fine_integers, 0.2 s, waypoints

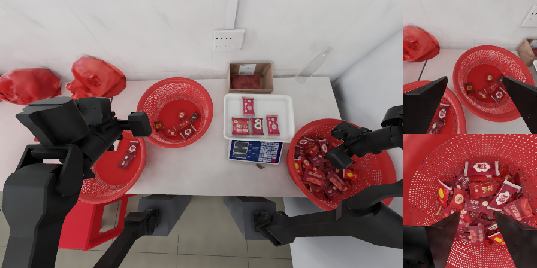R 268 -479 119, -10 9 -99, 52 -84 -13, 55. L 350 232 297, 77 1 -64, 2 -100 1, 86. Camera 183 -12 660, 28 5 -96, 2 -100 -5
26819,-47941,11933,-29099,-8291,1059,5508,35007,23160,29667,28419,432,13313,8599

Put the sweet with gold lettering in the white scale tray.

22614,-52233,10331,-28638,-9091,1260,5582,35006,23172,29652,28426,434,13312,8599
